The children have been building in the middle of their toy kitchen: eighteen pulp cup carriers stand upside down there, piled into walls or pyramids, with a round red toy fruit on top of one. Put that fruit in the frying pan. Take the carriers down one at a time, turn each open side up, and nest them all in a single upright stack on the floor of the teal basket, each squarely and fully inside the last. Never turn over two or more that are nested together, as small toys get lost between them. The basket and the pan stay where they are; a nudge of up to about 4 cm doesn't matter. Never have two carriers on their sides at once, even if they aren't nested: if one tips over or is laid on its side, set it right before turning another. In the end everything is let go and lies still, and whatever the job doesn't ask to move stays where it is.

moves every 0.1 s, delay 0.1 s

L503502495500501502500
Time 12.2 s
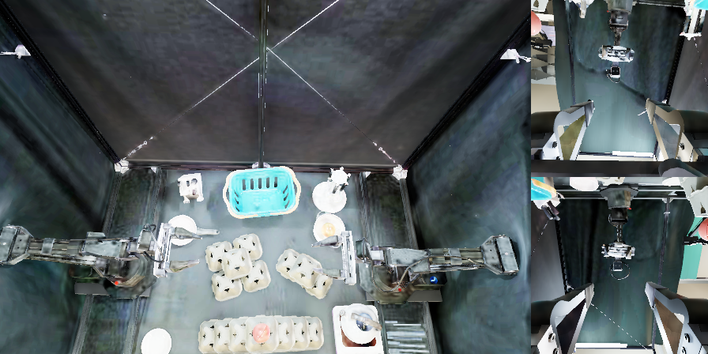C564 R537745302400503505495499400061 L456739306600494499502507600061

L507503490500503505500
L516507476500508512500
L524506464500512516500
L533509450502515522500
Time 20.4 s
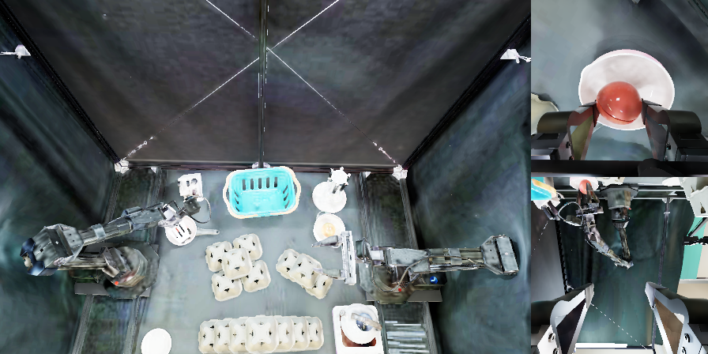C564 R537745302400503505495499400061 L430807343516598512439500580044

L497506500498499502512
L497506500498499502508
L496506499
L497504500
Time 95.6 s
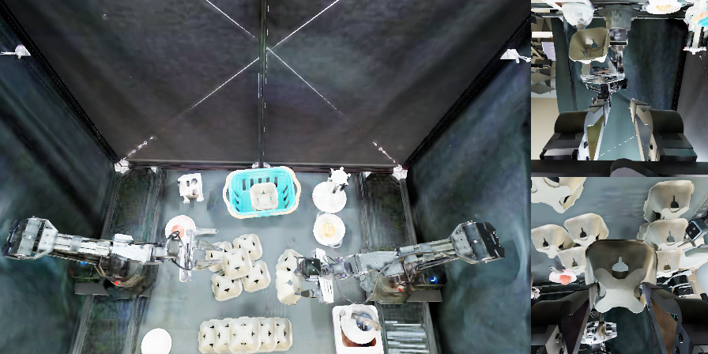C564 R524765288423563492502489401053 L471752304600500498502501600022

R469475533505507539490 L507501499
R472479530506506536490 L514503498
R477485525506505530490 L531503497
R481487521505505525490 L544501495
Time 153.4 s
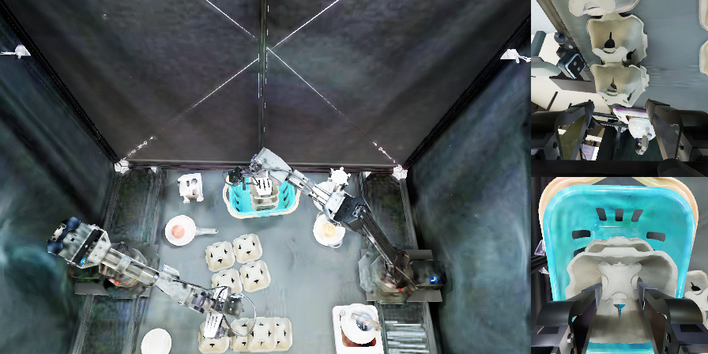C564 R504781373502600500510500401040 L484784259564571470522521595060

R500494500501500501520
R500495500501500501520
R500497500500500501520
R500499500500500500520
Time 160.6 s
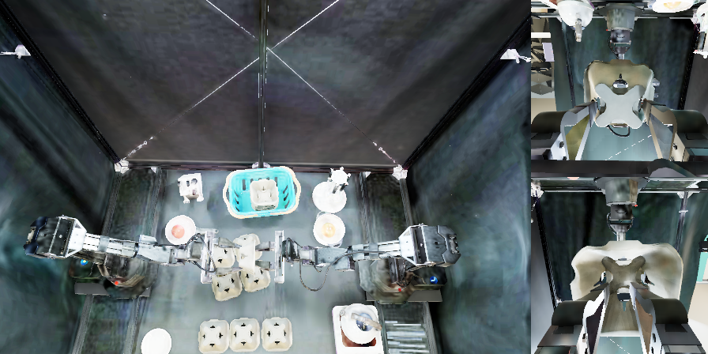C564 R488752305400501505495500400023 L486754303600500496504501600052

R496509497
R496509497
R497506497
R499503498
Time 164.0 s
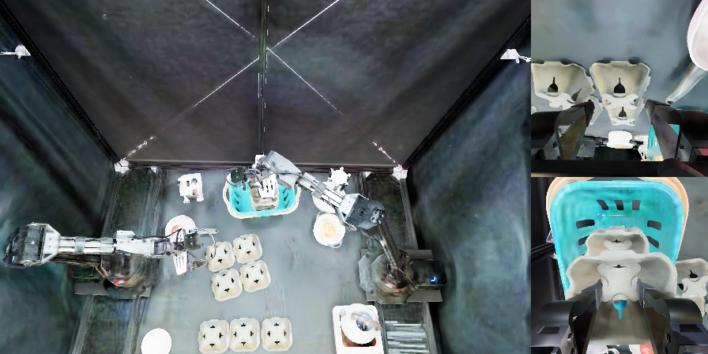C564 R502775371493600506509507401039 L451798317564577509480505598060

R505511505495499493521 L503498502
R505501504498500497521 L503498502
R504496503499500500521 L502499501
R505493503500500501521
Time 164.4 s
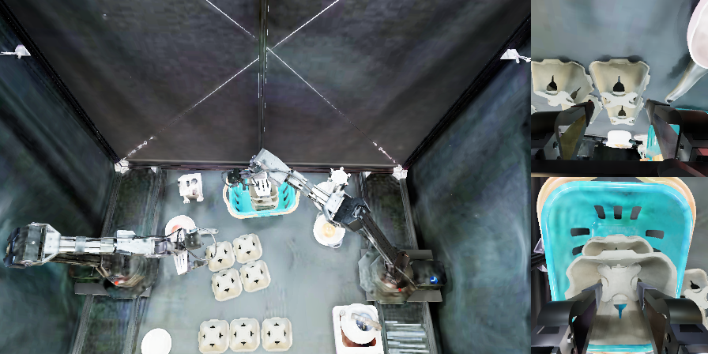C564 R503781372502600501510500401040 L452797317564576509479505598060

R504492503500500501521
R505493502499500500521
R505492502499500500521
R503493502500500501521
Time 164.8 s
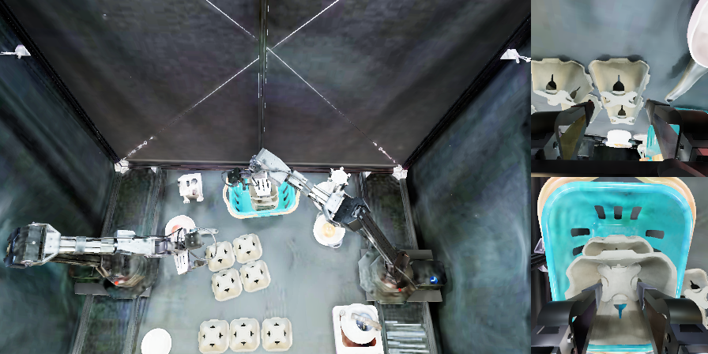C564 R503781373502600500510500401040 L452797317564576509479505598060

R502496502500500501521
R501496500500500501521
R501495499500500501521
R502496500501500500521
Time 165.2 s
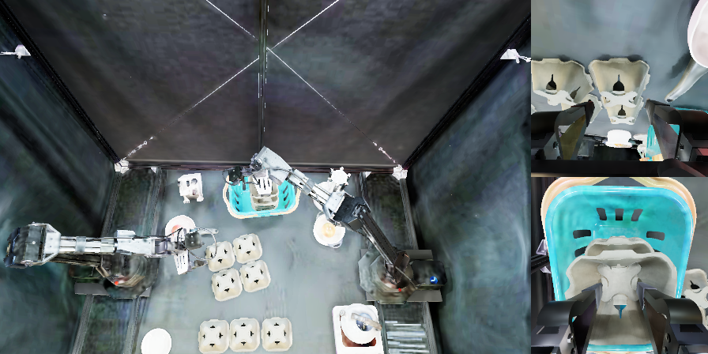C564 R503780373502600500510500401040 L452797317564576509479505598060

R501498499500500500521
R500499500500500500521
R500500499500500500521
R500500499500500500521
R499505500500500500521 L501500500499499504500
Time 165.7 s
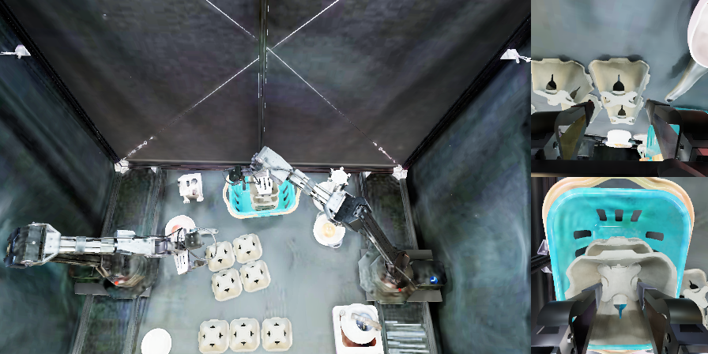C564 R504779373501600500510500401040 L452797317564576509479505598060

R499512500500500500521 L504500501498499508500
R499524500500500500521 L510499502496498519500
R499533500500500500521 L514499503494498528500
R499533500500500500521 L517499503493497534500
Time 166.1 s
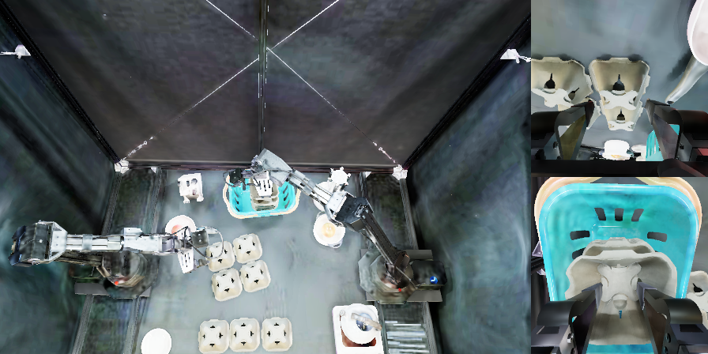C564 R504785373502600500510500400040 L454797318552585508476506597060

R499529500500499500521 L517500503493497537500
R500520500500499500521 L515505503494497533500
R500513500501500500521 L513510503495496529500
R499506500501500500496 L507517502497497518500
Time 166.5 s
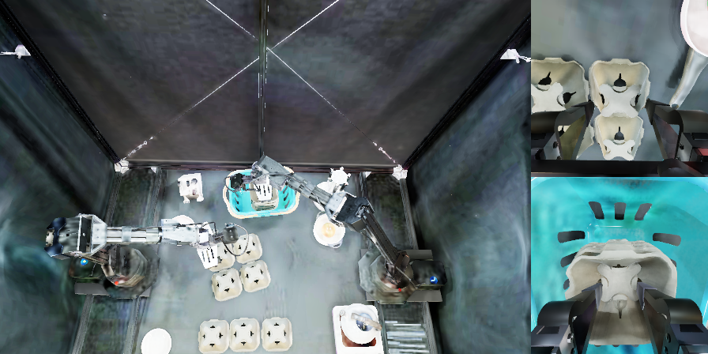C564 R504794373502600500510500401040 L461799319512599502472502596060

R499503500 L503521501498499509500
L500517501499500503500
R499501499 L501512501
R500497499 L500505501
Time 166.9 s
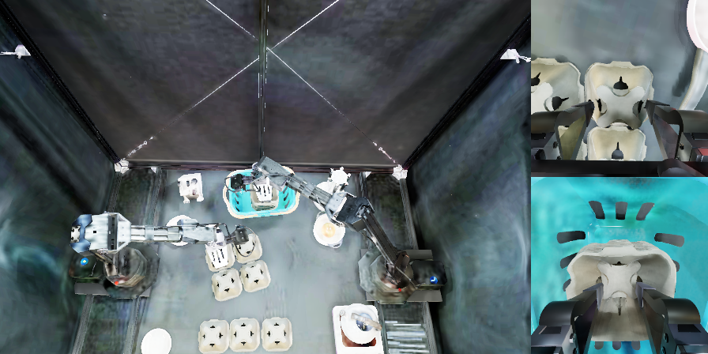C564 R504795374501600501511500401037 L463806319500600499470501595060

R500493498 L498501500
R499481499501500502485 L497499500500500501461
R498469499502500504485 L497499500500500500461
R498456495505501509491 L497498500500500500468
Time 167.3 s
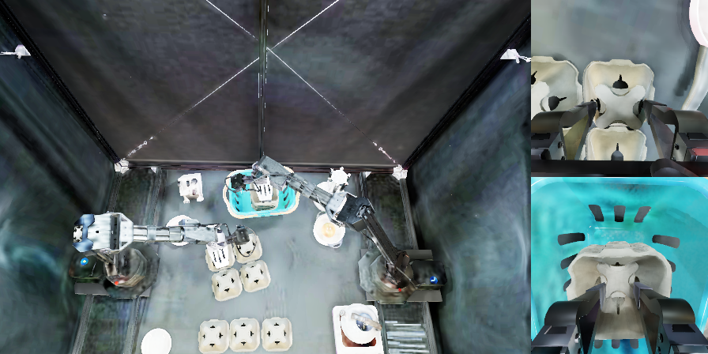C564 R504792373502600501511500401027 L463807319500600500470500595054

R498448490508501514500 L497498500500500500468
R500450481511503520500 L497493500500500500468
R502457472512503524500 L497486499
R502467464512503527500 L501468498501501495490
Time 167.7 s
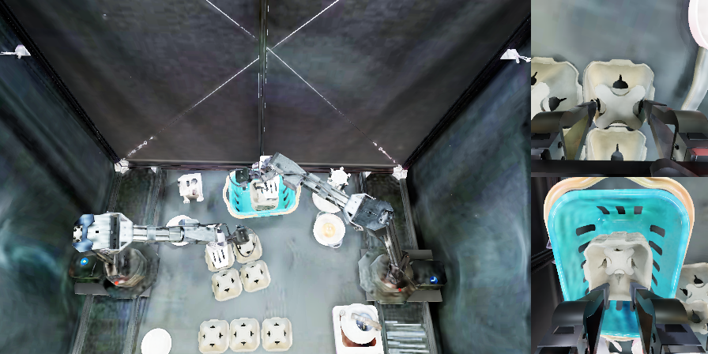C564 R505775371484598512506513401023 L463807319499600500470500595054

R502474460511503528500 L506453496502503491490
R502482457508503528500 L515439492503506481490
R503487456506502528500 L520432487504509473490
R504490454504501529500 L524435483505511466490
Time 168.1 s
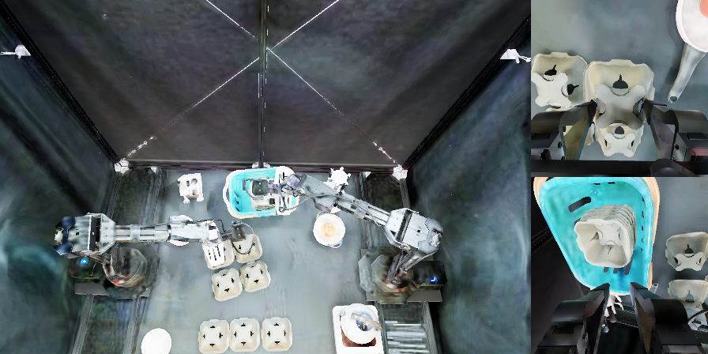C564 R506764357453584526495527404023 L464792318512599501472502596054

R503492453503500530500 L525441481506511463490
R502495452500499529500 L523452481505510462490
R502497451498497529500 L523459481505510461490
R501499450496496528500 L523465482505509460490
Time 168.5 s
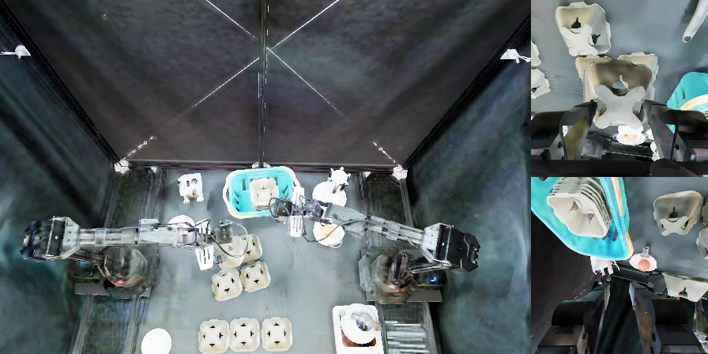C564 R508758341426560529485528405023 L472772313554584503485506599054

R501500450494495528500 L523469482505509460490
R499502449492494527500 L523473482505508460490
R498503449491492527500 L523476483505507460490
R495505450492489524500 L520480483504506463490
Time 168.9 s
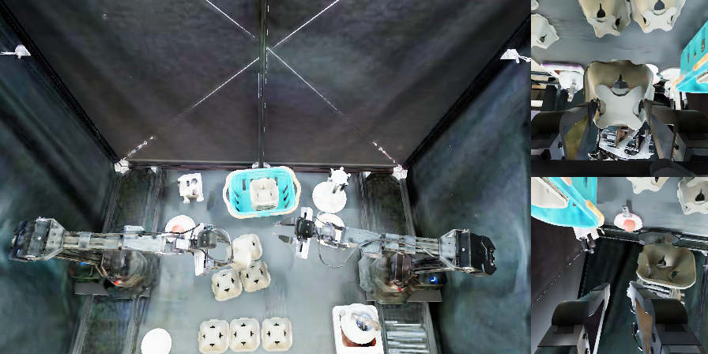C564 R509754325408531523481516403023 L479761309587549502495505600054

R492506450492488522500 L518484485503504466490
R484508455491489517500 L514491488501503473490
R476510460492489513500 L511494490501503478490
R468513476495493506500 L507497491501503485490
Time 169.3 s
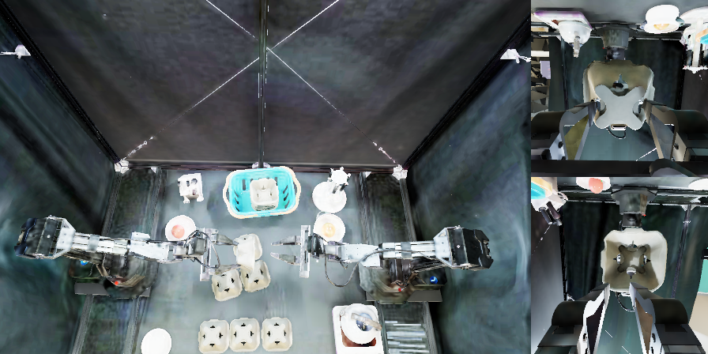C564 R506751309401505509491503400023 L485755305599512499501502600053

R461512489497497501500 L505499492501502490490
R460509496 L502503493500502496490
R463509497 L500504494
R469510496 L499505495
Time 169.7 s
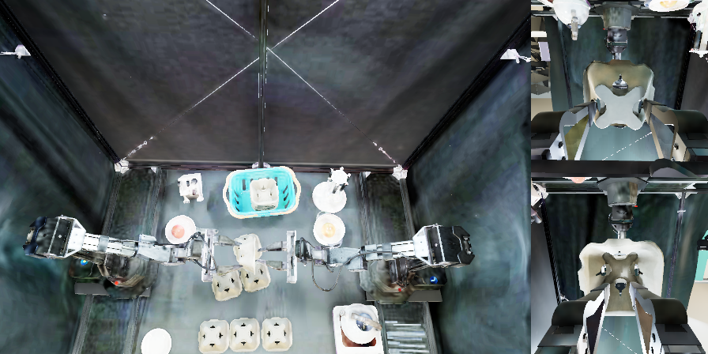C564 R495752306400500506494500400023 L486753304600500498502501600053

R474510496 L500505496
R481510496 L500505495
R485509495 L499503496
R490510496 L499502497
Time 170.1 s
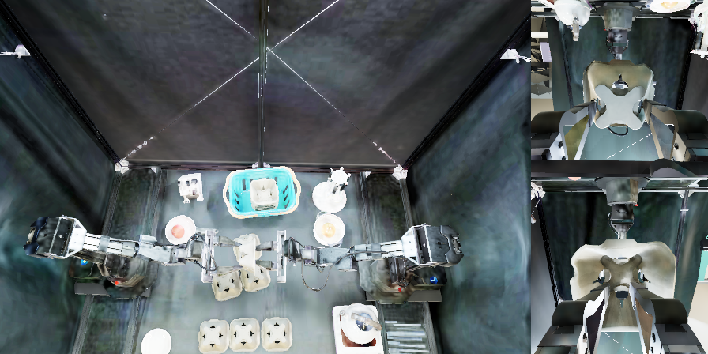C564 R489752306400500506494499400023 L486754304600500497503501600053

R492510496
R493510496
R494510496
R494509496
R494509496
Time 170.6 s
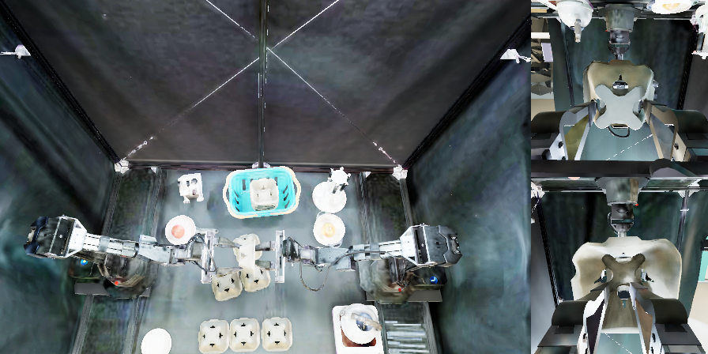C564 R488752306400501506494499400023 L486755303600500497503501600053

R496507496
R498504497
R499502499
hold
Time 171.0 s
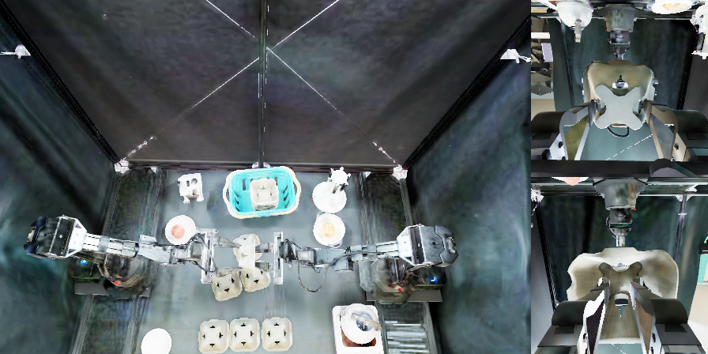C564 R487754305400502505495499400023 L486755303600500497503501600053

hold
hold
R500500500500500500539
R500499500500500500539
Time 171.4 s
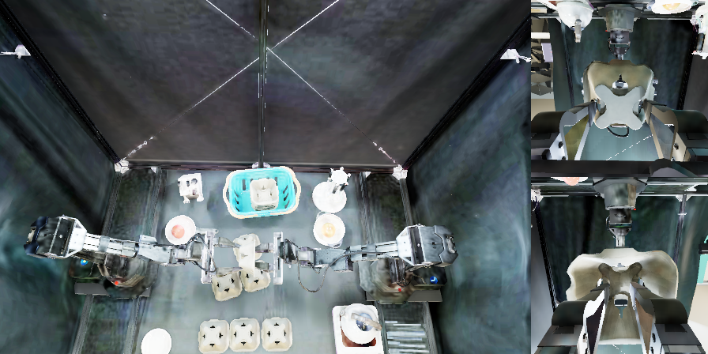C564 R487754305400502505495499400029 L486755303600500497503501600053

R500499500500500500526
R500499500500500500521
R500500500500500500521
R500500500500500500521
R500499500500500500521 L500501500500500500514
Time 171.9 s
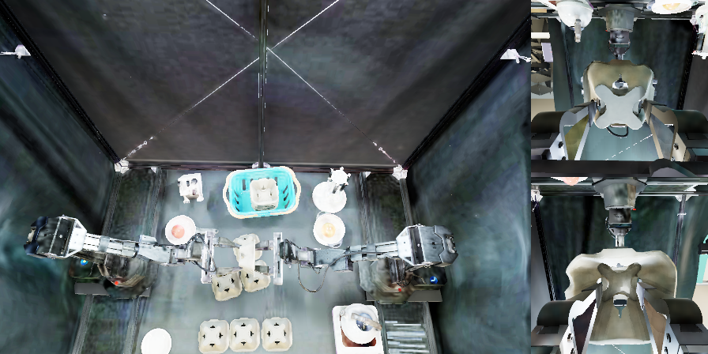C564 R487754305400502505495499400040 L486755303600500497503501600053

R500500500500500500521 L500501500500500500508
R506500504501500500521 L494500500500500500507
R512500507501501499521 L487501500
R521500521504505492521 L473511498499501506500
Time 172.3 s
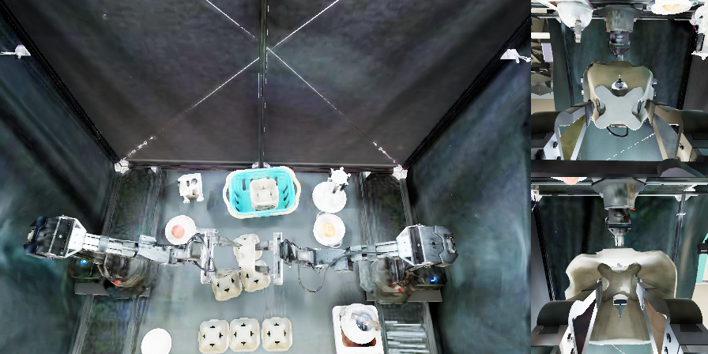C564 R487754304400502505495499400040 L485755303600500497503501600060

R528502536507508485521 L461520496497501512500
R527503553510511476521 L457538492495502522500
R525506563512512470521 L458551489493502530500
R519505567512511465521 L464561488492501535500
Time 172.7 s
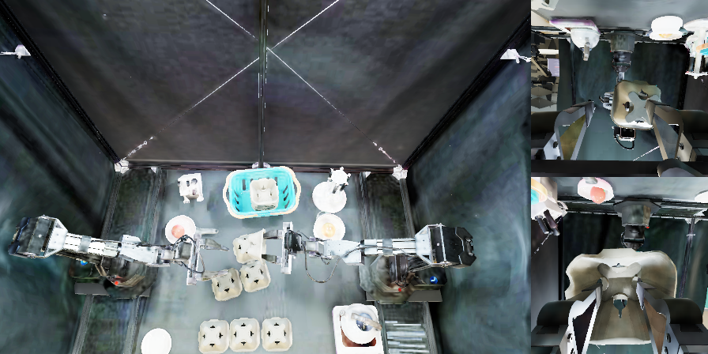C564 R495754316403521514488509401040 L473763302598518495504506600060

R515503568511510464521 L468564487492501537500
R511504565505506462520 L474560487494500535500
R509508564502505462520 L479555489496500533500
R507512563498503461520 L487543490497499527500
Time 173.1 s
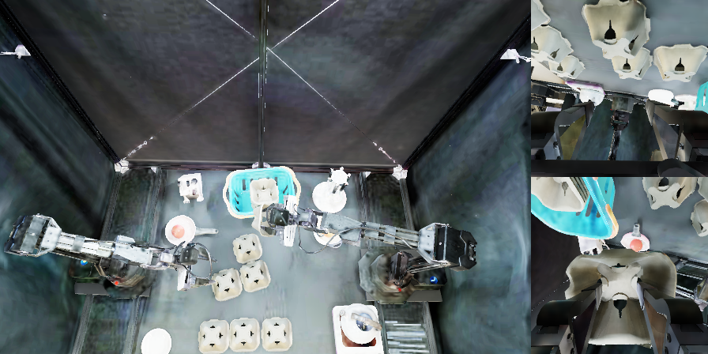C564 R500756338423558527487527405040 L462784298582556491500516599060

R506514562497501461520 L492533492500499521500
R505518560493499461520 L496521494501500514500
R506521558490497461520 L499513496502501509500
R505525549488497465520 L502505498501501504500
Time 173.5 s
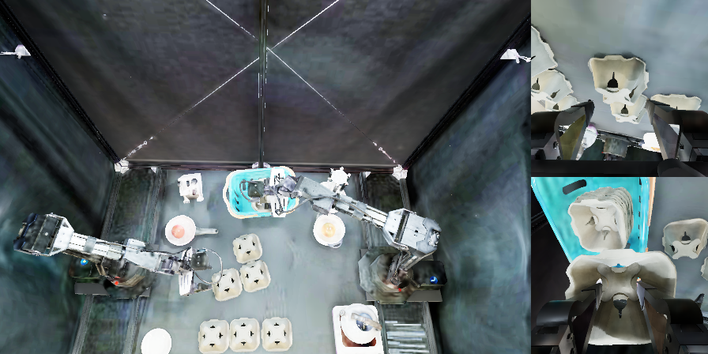C564 R501762359458588522500524403040 L458797296565575491494518598060

R506528542487497468520 L504500498
R505528529488497475520 L505497499
R506527520489498481520 L504497499
R505519511493499489520 L504497499
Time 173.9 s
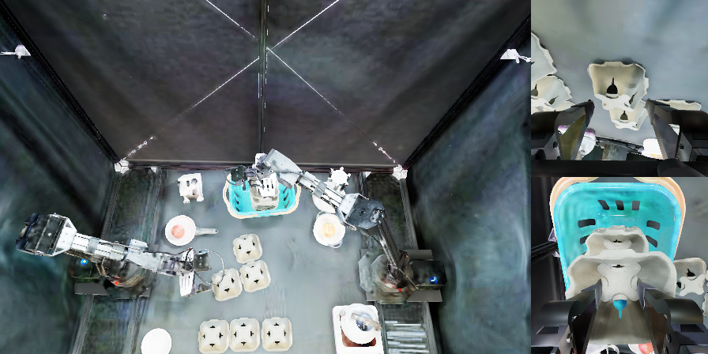C564 R503773371492600506510507401040 L458798295563577491493517598060

R505512507496500493520 L504496499
R503503503498499498520 L503498499
R503499503499499499520 L502498499
R503496503500500500520
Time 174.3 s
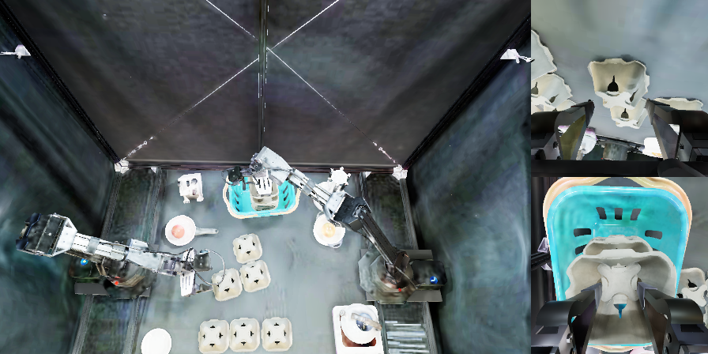C564 R503778373501600501511501401041 L459797295563577491494517598060

R504496503500500500520
R503495503500500501520
R503496503500500501520
R503496503501500501520
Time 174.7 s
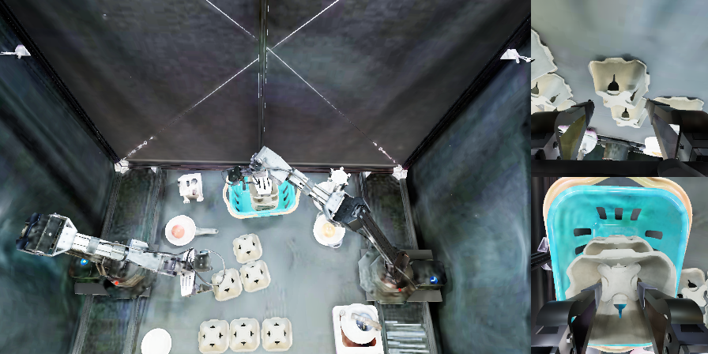C564 R503778373501600500511500401041 L459797295564577491494517598060

R503495502501500501520
R502494500500500501520
R501495500500500500520
R501498500500500500520
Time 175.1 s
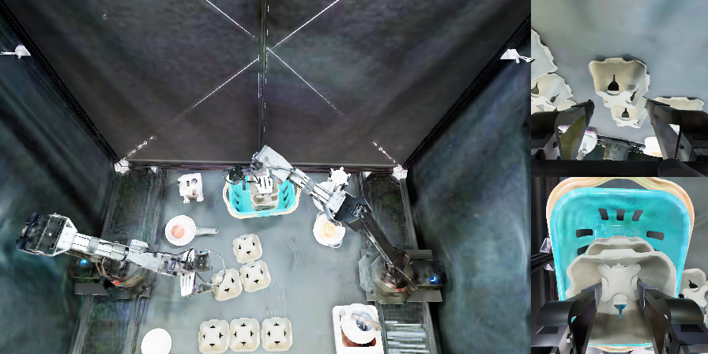C564 R504778373501600501511500401041 L459797295563577491494517598060

R500498500501500500520
R499499500501500500520
R500500500500500500520
R500500499500500500520
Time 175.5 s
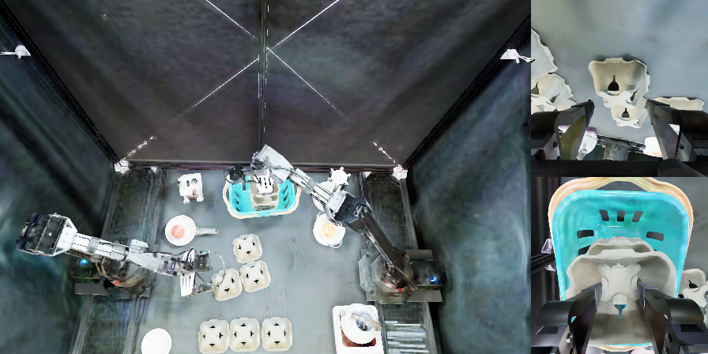C564 R504777374501600501511501401041 L459797295563577491494517598060

R500500499500500500520
R499506499500500500520 L502500500500499504500
R499512499499500499520 L505499500500498508500
R499524499499500499520 L510500499500496519500
R499534499499500499520 L514499499500494528500
R499534499500500500520 L517499499501492534500
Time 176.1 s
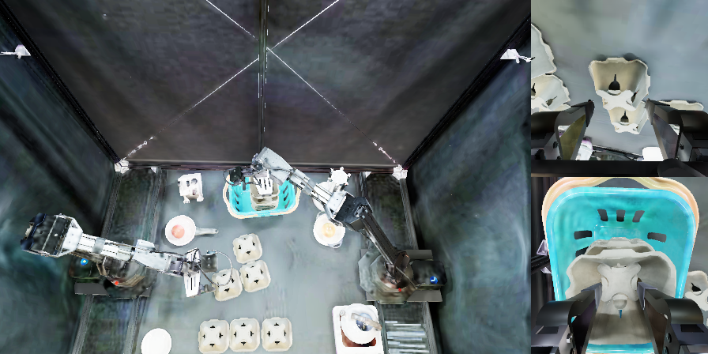C564 R504783374501600500511500401041 L461797294552585492489515598060

R499529499500500500520 L517500499502490537500
R499519499500500500520 L516505501503491534500
R499513498500499500520 L513510501503492530500
R499507498 L508518503502494519500
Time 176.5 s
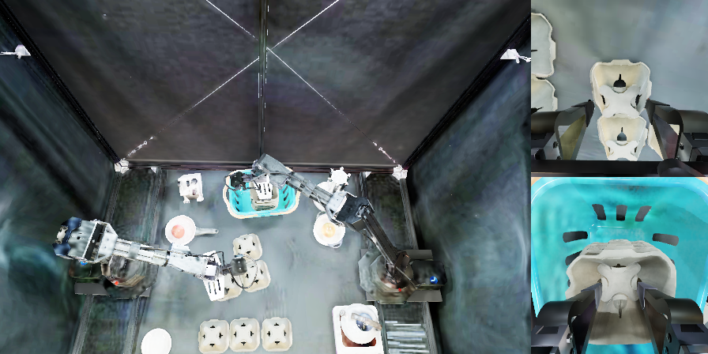C564 R504792374502600500511500401041 L468799293513599498476505597060

R499503498 L505522504501496509500
R499501498500500500496 L502519504500497503500
R499501498 L502512504
R500497499 L501506504
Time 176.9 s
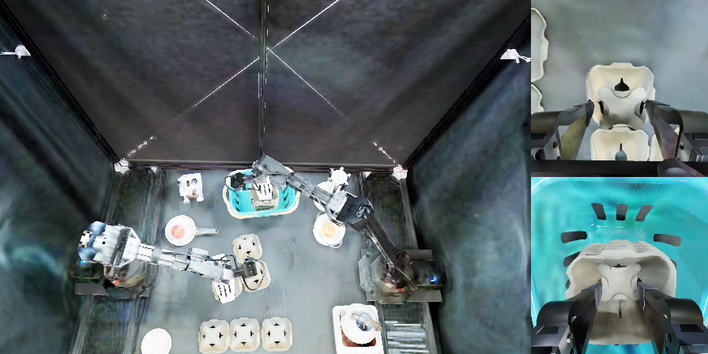C564 R504793374501600500511500401039 L470806292500600500473500596060

R500492500 L500502505
R500480499501500502484 L499500504500499500461
R498469499502500504484 L499500504500499500461
R500500500500500500491 L500500500500500500468
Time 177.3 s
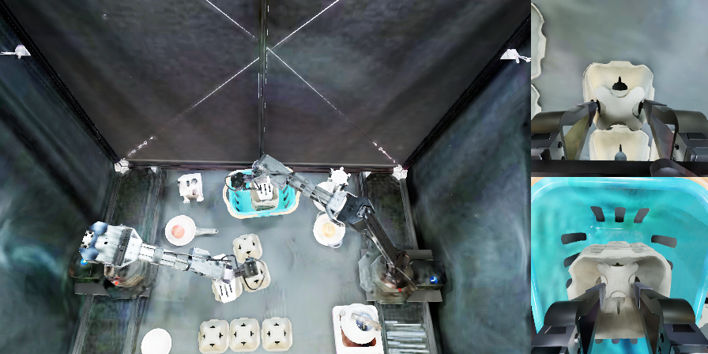C564 R505790373501600500511500401028 L470807293500600499472501596054

R500500500500500500500 L500500500500500500468
R500503500 L499500500500500500468
R500502500
R500502499
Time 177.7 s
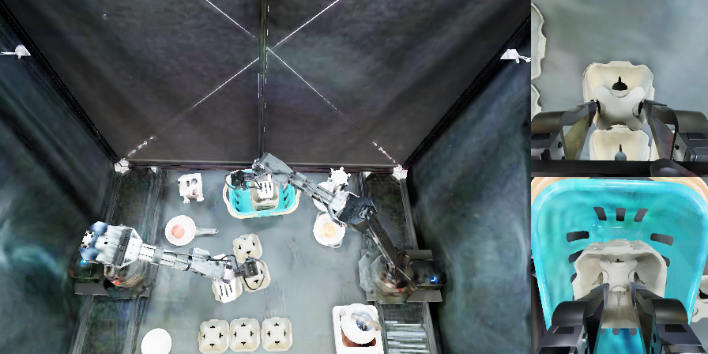C564 R504788373500600501511501401023 L470807293500600499472501596054

R500480494504501506500 L498500502
R499456488508502513500 L497500504500499501490
R500448480512503521500 L498494504
R501456471512503525500 L498487503
R502469464511503527500 L500469504499500496490
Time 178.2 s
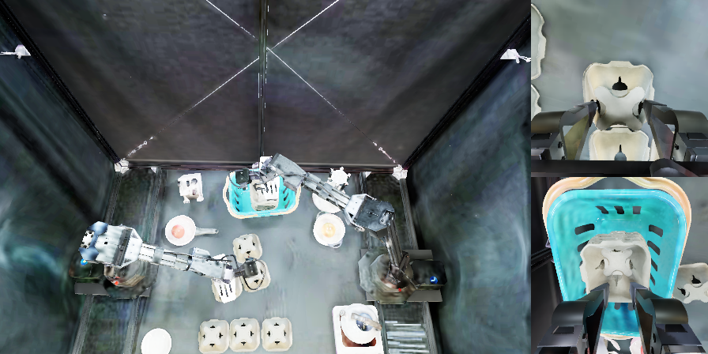C564 R505774370484598512507513401023 L470807293499600500472500596054

R504477461510504528500 L505451505499501490490
R504484459508504529500 L511436508498504479490
R504488457506503529500 L513429510498506472490
R504491455504501529500 L514434512499507466490
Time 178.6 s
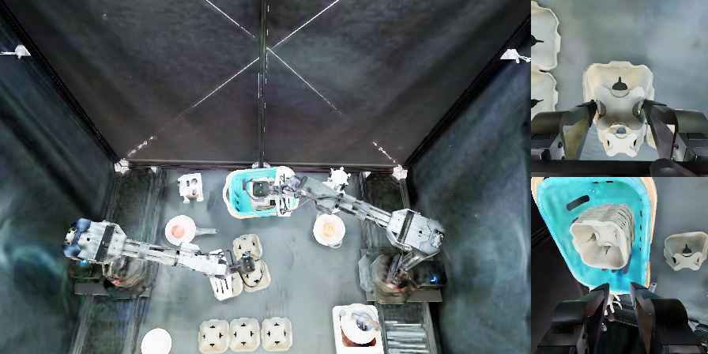C564 R507764356452584526496527404023 L471791293513599498476506597054

R504494454502500529500 L513443513500507463490
R503496453499499529500 L514452512501507461490
R502498452497498528500 L515458513503506460490
R501500451495496528500 L515465512504505460490
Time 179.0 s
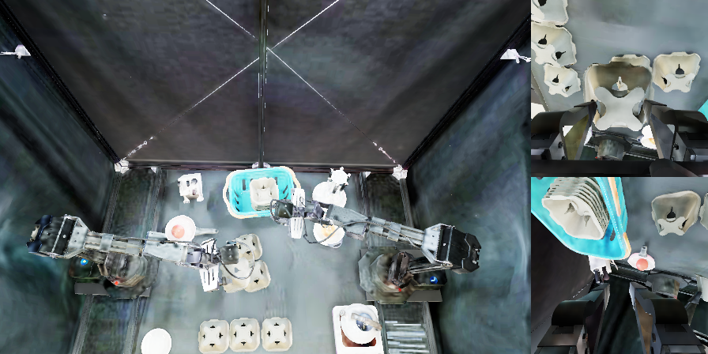C564 R508758340425560529486528405023 L476772296554584494489514598054

R500502451494495527500 L515469511505504460490
R499503456493496525500 L515473511506503460490
R498506469493495516500 L509485508505502474490
R497507466494492516500 L509485507505501473490
